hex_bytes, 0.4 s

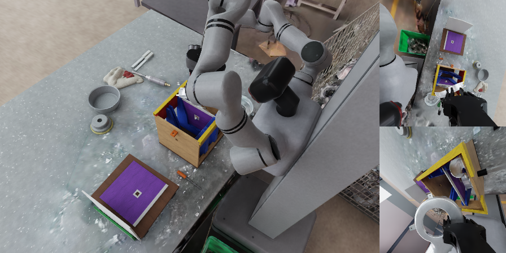R 81 775 669, -7 57 -82, 85 46 25, 43. L 37 608 573, -13 98 12, -90 -17 40, 25. Camera 1090, 0 83 56, 100 0 0

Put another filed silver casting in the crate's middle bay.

7EF7758478807918B5FFF80080080080080080097A
